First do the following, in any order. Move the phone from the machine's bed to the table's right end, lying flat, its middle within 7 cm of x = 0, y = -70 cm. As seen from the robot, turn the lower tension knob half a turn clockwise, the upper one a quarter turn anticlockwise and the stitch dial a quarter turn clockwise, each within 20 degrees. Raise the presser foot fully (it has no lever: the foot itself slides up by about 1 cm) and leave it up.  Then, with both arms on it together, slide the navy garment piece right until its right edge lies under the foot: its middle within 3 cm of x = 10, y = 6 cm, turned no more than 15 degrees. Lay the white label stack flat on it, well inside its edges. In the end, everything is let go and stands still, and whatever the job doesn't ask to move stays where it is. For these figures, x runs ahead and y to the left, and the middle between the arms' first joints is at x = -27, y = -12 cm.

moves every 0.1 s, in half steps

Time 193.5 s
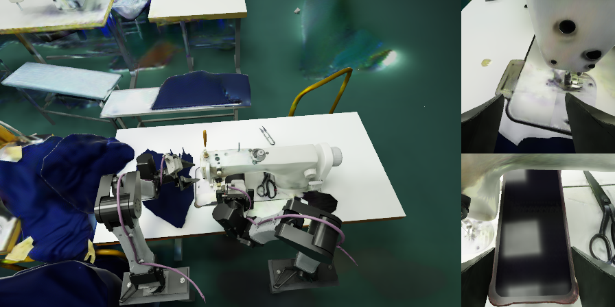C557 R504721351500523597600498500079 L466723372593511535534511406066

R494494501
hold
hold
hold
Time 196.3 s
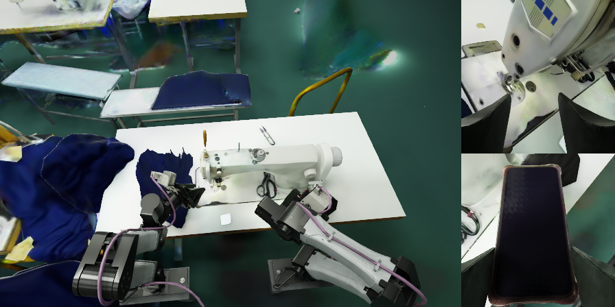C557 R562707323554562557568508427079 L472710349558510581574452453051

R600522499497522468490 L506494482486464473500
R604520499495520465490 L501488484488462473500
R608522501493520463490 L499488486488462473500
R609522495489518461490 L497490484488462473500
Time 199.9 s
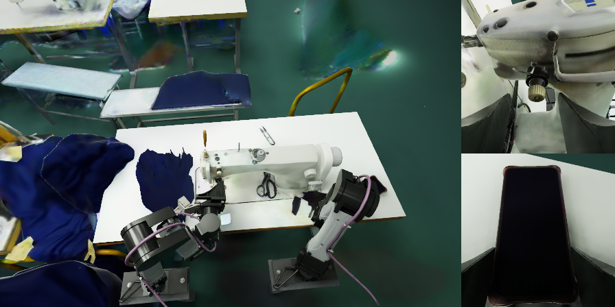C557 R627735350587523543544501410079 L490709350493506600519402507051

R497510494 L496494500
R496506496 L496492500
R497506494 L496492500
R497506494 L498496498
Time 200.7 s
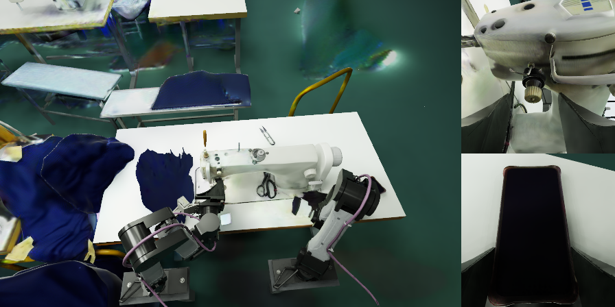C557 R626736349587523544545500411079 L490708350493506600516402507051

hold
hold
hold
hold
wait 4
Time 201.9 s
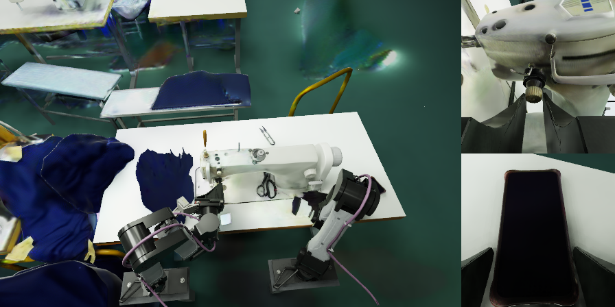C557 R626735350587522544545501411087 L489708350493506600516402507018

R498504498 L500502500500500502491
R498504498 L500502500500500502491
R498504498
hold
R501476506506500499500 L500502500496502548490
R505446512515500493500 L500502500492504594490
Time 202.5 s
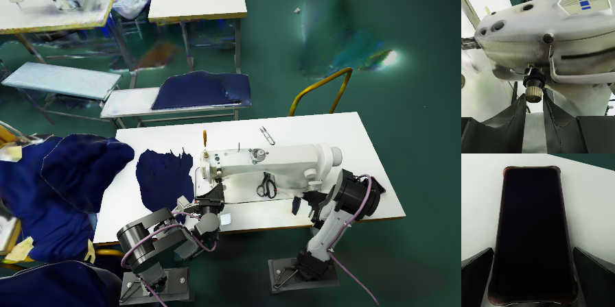C557 R626735349587523544545500411087 L489708350493506600525404508018

R497416514513488489500 L502500500489508632490
R487406511507478489500 L498502502489508652490
R473420506495466492500 L496502502490506662490
R463430509487458493500 L496502502490506666490
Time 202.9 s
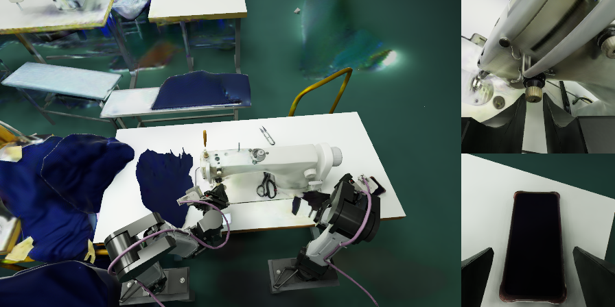C557 R625723349584521551552499415087 L489708350494506600581442508018

R455440508482452494500 L496504502488506670490
R453438510483450492500 L494504501485506671490
R449440512485448489500 L494504501487506672490
R445444513485446487500 L492504501485506671490
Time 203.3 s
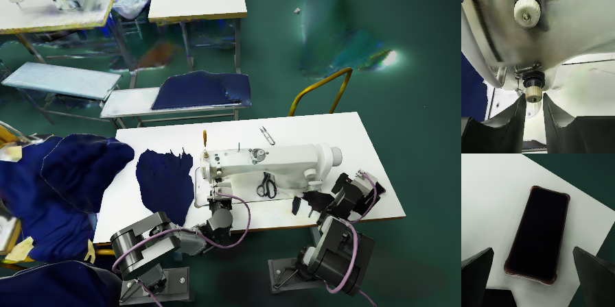C557 R618716347571528564569489429087 L489709350494506600598518505018

R441452515487444483500 L492504501485506673490
R439454515490444481500 L492504501485506673490
R435460515492444477500 L492504501485506673490
R431466512494446475500 L492502501485504673490
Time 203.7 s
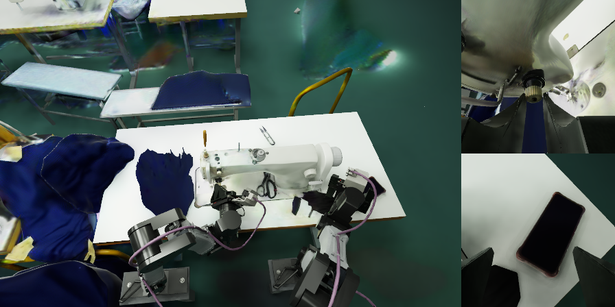C557 R611710347558528577582480446087 L489708350495506600563577498018

R427474510496446474500 L492502501487504674490
R423484509496446474500 L492500501487504674490
R421488509496446472500 L492500501489500628490
R417490509496446472500 L492500501493496580490
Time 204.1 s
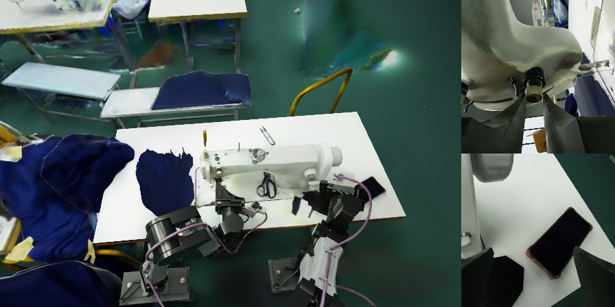C557 R602707346543523587588468466087 L489708350496507600488599493018

R415488511498446472500 L492498501497496538531
R415488511500446472500 L492500501500494518531
R415488511500446472500 L494498477501494508523
R415490511502446472500 L498500454500494504500
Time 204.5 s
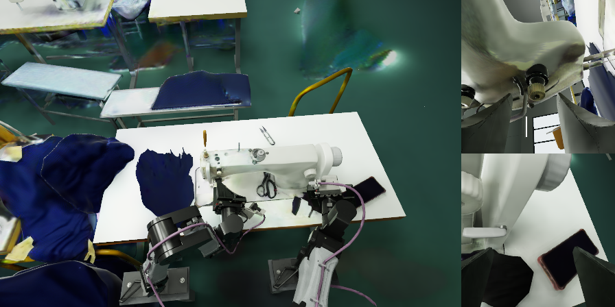C557 R591705347524519595589455487087 L488707350494506600474596492048

R416488515504446472500 L500474454500494498500
R420492517506448474500 L509438463503496488500
R437496515504458480500 L504428478506496476500
R442496521505464484500 L509420489507496470500
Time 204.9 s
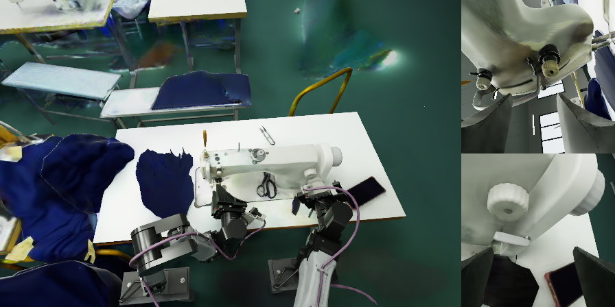C557 R581703349503516599583444506087 L488701343492508599468594490048

R448490526509466485500 L514422495506498472500
R450500526505468488500 L520416498509498469500
R462510527501478494500 L519424510509498471500
R470508528500484498500 L516442519506498474500
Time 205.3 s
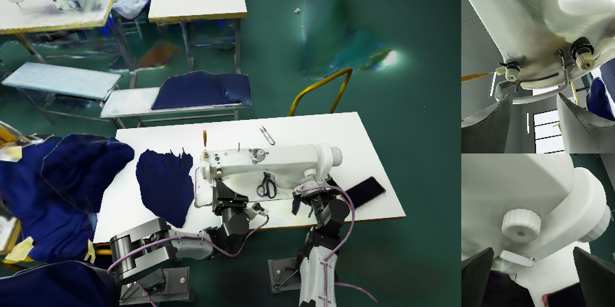C557 R576702354493512599578439513087 L489692344492508599474596490048

R478508526498488500500 L512456523504500478500
R484504519498492500500 L510464521504500480500
R487496517500494498485 L512470523506502480500
R488486519504496498485 L514474523506504480500
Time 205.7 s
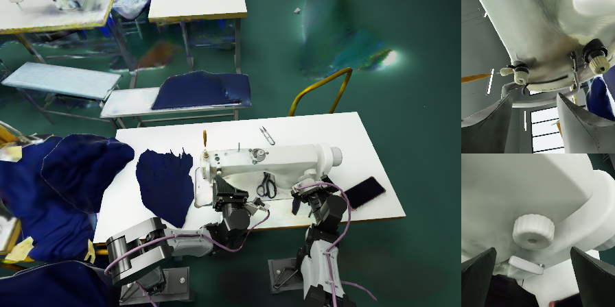C557 R575705356489515598578440518077 L488690346490508599476597490048

R492482521506498499492 L514478525505504484500
R494482524 L516480525503504486500
R494480524 L518480526503504488500
R494478524 L518484526503504490500
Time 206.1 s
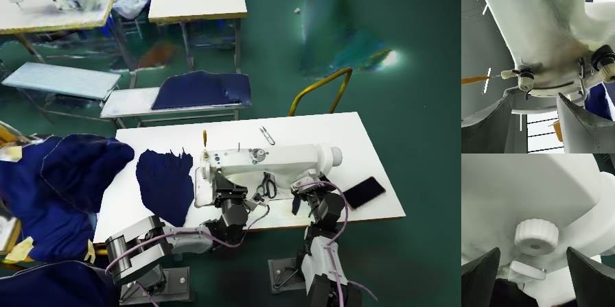C557 R574707358489516598578440518072 L488688349490507599479597491048

R494474520506498499500 L516488519503504490500
R494468518508498499500 L517490513503504492500
R497466516508498499500 L519490510503504492500
R497466516510498499500 L517490509503504492500
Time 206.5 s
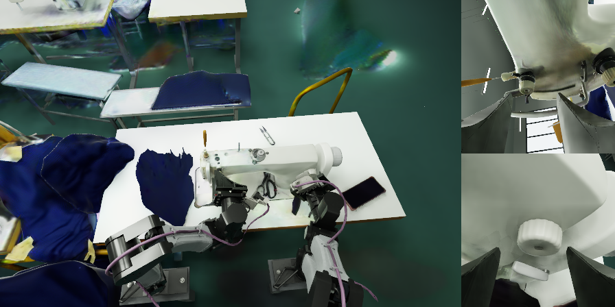C557 R574707358489517598578440519072 L488688350490507599479597491048

R497464516510498499500 L517490509503504492500
R497466516508498499500 L517490509503504492500
R499468514508498499500 L513492507503502494500
R499480508 L508494505
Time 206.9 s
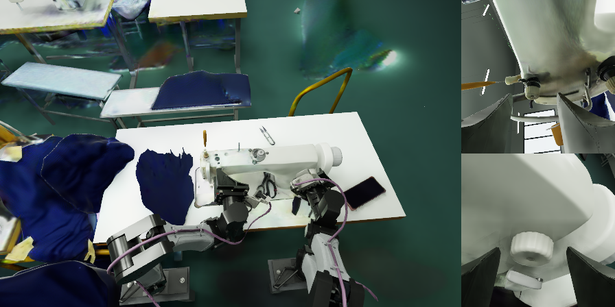C557 R573704360488514598577439518072 L490687351492507599481598492048

R502492502 L504498502
R502496502
hold
hold
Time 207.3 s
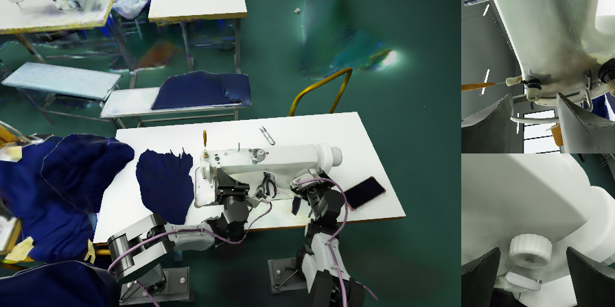C557 R573703360488513598577439518072 L490687351492506599482598492048

hold
hold
hold
R498502498498500500490 L500500500500500500460
R496506496498498500490 L500500500500500500460
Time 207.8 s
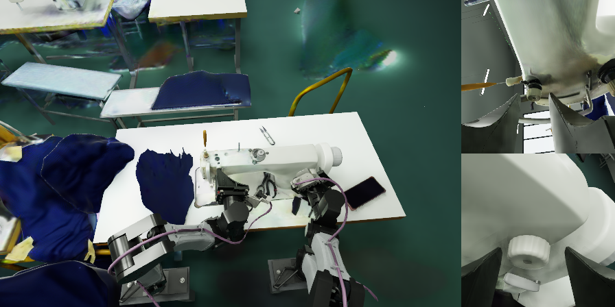C557 R574702361488512599577439517065 L490687351492506599482598492023

R494506496498498502464 L500500500500500500477
R494514496496498502470 L500502500500500500492
R496512496496498502483 L500502500498500500492
R500508496498500500489 L500502500498500500492
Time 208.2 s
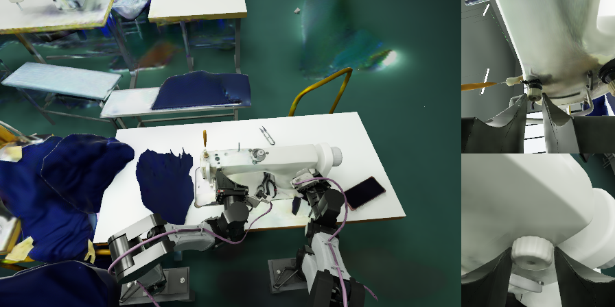C557 R573703361486513598577440519045 L490687351492506599482598492016

R498506496498500500488
R498506496498500500488
R500508496 L500500500504498452490
R500508496 L500500500508496404490
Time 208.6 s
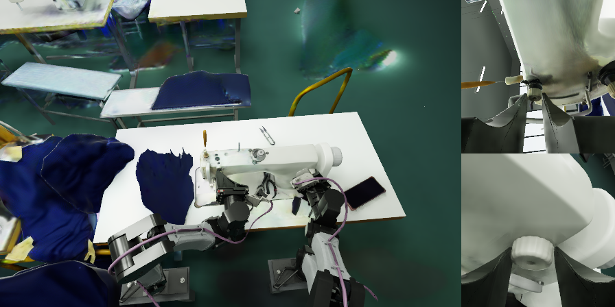C557 R573703361486513598577440519045 L490687351491506599486599492016

R500508496493504538490 L500502500511496366490
R500508496487510577490 L500502500513494345490
R496508496483514611490 L500502500514494335490
R494508496481516629490 L500504500515492329490
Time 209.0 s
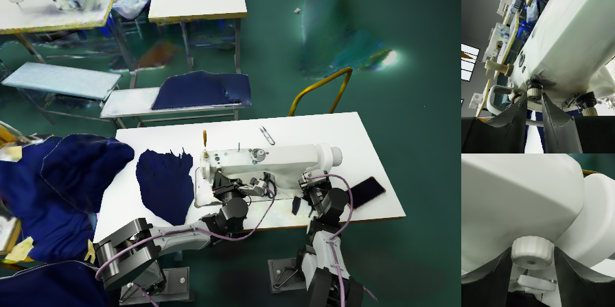C557 R573703361487513598593467517044 L490687351492507599558581499016

R492508497480518639490 L500504500515492327490
R490506497480516643490 L500506500515492327490
R490504497479516647490 L502506500511496374490
R488504497479516649490 L502508500506498424490
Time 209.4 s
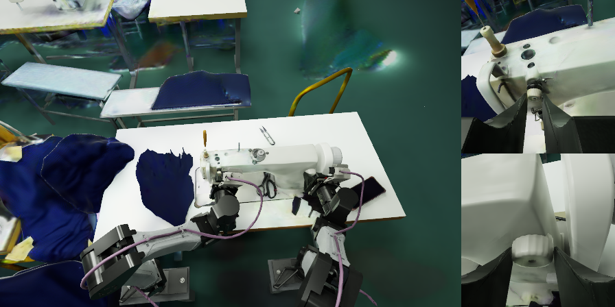C557 R574704360487512598595531508044 L490688351491506599597522508016

R486502497479518649490 L502508500503500462517
R484502497477516651490 L502508500500504480517
R486506497480512613490 L504508478499506490514
R484504495488506573490 L502510456
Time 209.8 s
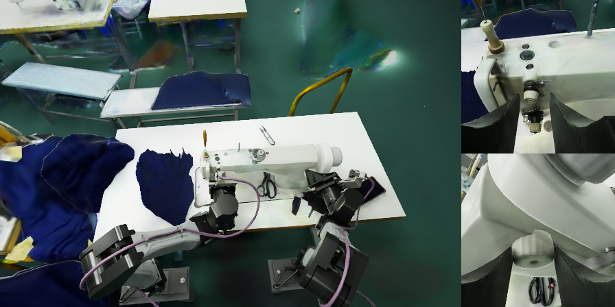C557 R574704361489514598561579496044 L492688351492506600599509507032

R486504495492502542519 L487508443496502498500
R486504495496500528519 L473508436492498499500
R489504469496498518514 L440506455486494495500
R491504445497496510500 L416504473483492489500
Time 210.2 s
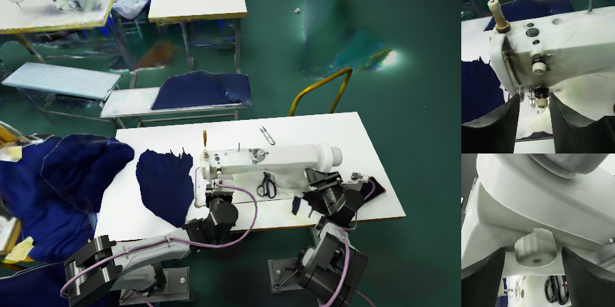C557 R574703359491514599550586492061 L487689343494513599599512504032

R489506445499494506500 L433502488487494485500
R465510441496484496500 L436506497485496483493
R443518435491478489500 L432518498477500488493
R448510445497478484500 L444512497481500490500
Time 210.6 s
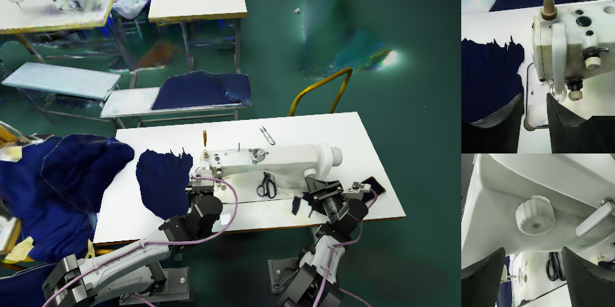C557 R571703350489517598551586491061 L474690343490525596599507508025

R442500455502474472490 L450504502483502485500
R427512456492470471490 L445508507479504488500
R439502467499474470494 L455502508483504491500
R440486475503472462494 L461498513481508488500
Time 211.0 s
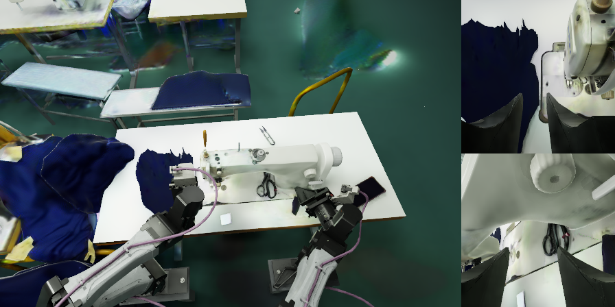C557 R561705343479524595560580493051 L463692344489536592599503511025

R436484472501472460494 L454502518477508490500
R448486477503478466500 L460502517483508492500
R449486482505480464495 L468504521482512494495
R442496479501480464495 L466510525478514498495
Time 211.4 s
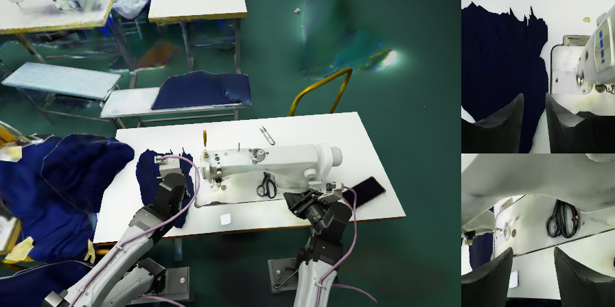C557 R549704338468530590572569502043 L454694347489548587599498514022

R445498481501484468500 L466510525480514500500
R451498488503488468495 L470516526480516502500
R451504492501492470495 L470516528478516502500
R449506492500492472500 L467516529478514502500
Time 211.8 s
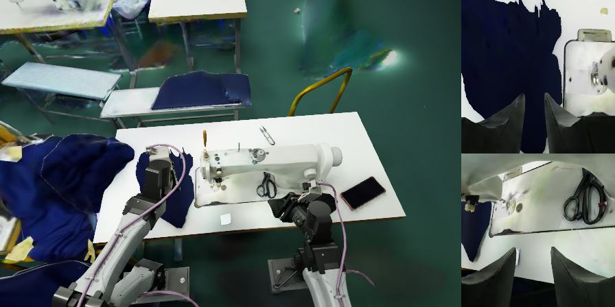C557 R537704333458534584579559515037 L447697351491557581599497514021

R450512498500498474500 L467514531480514502500
R448516504500500474500 L465514531480514502500
R441514507502498474500 L463514533480514504500
R469508511502504482500 L478508522488514505500
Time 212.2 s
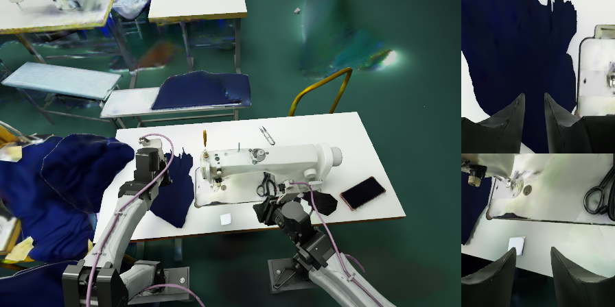C557 R524708331454542578585545526037 L439701357492568573599497513021

R465506509503502484492 L478506522488512505500
R447504506503496484492 L470508524484512503500
R424508498502486480500 L457512532482510502500
R450508500501492484500 L470510524488510505500
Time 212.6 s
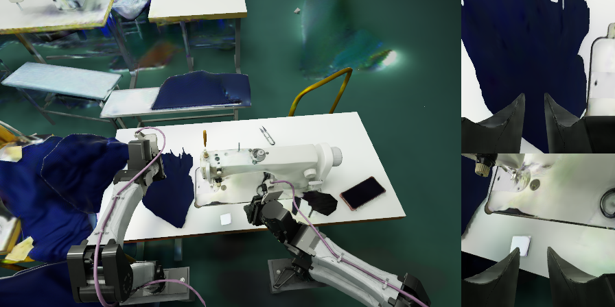C557 R515710330454546576588536531029 L433704361494575566599496513021

R448506500503492486500 L474512524488510505500
R434502498505488484500 L472512528486510505500
R416506493502482480500 L459518535482508504500
R442508495501486484500 L470514522486510505500
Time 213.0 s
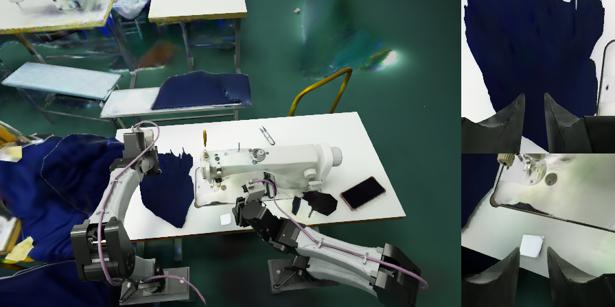C557 R504712329453552572588528538029 L427707366495581559599497513021

R442506497503486486494 L472516524488510503500
R430504498505484486494 L472518528486510503500
R412506497505478484500 L463526535484510503500
R438508495503484486500 L474522522486510505500
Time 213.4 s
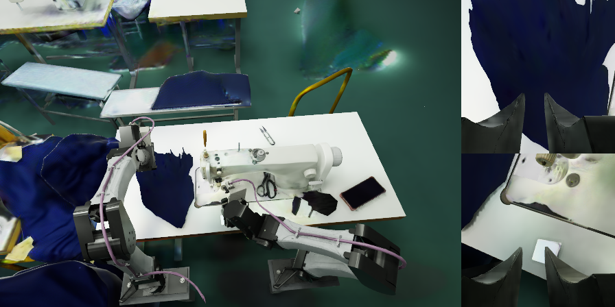C557 R495714329452555568587522544024 L423710370496585553599496513021

R438508499505484488500 L476524522488510505500
R428508502505484488500 L476524528488508505500
R411516503505480486500 L467532535486508503500
R438512501503484488500 L476528522488508503500
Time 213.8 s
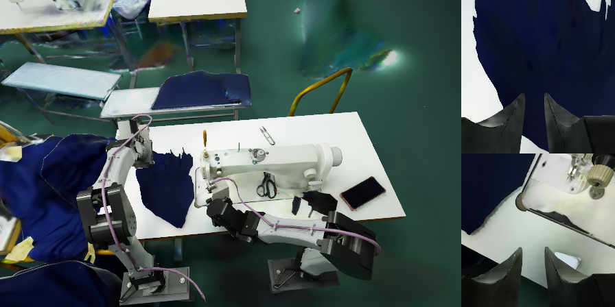C557 R483717330451558565585514551024 L418716375497589546599497512021

R437512505503486490500 L478530522488508503500
R427514508503484492500 L478530526488508505500
R411522510503482490500 L471538536486508505500
R436520501501484492500 L478534520486508503500
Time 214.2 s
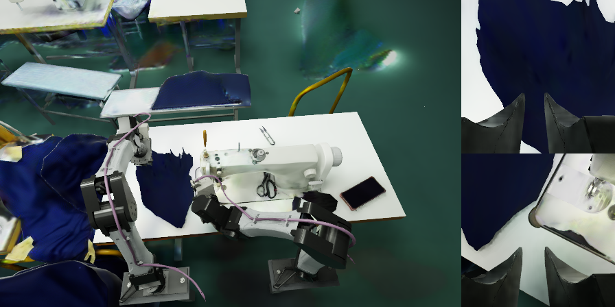C557 R472719334451559564583509555024 L415721379497592540599497512021

R434518502501484494500 L478536518486508503500
R423518508503484494500 L476534524486508503500
R409524512503482494500 L471542532486508505500
R436524503501484494500 L478536518488508505500
